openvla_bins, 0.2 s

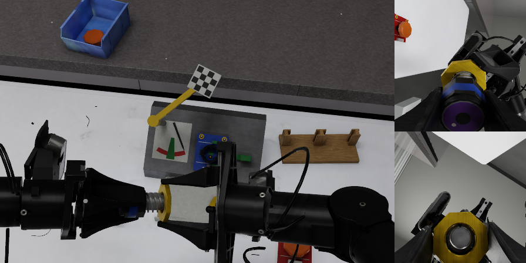R -33 90 543, -93 -2 37, -4 100 -5, 46. L -82 88 530, 95 5 31, 28 -60 -75, 34. Camera 758, 0 -58 -81

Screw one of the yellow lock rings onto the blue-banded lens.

126 128 128 128 128 128 0 128 128 128 128 128 128 0
